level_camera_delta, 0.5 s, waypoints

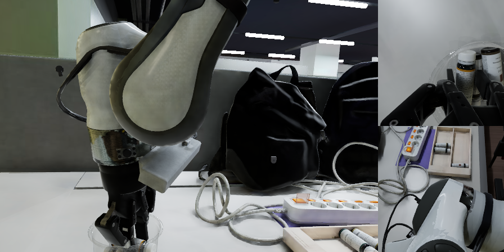R -79 252 415, 10 98 19, -36 22 -91, 35. Camera 292, 1 11 99, 100 -5 0

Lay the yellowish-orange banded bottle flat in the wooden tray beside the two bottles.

R495501500500500503499
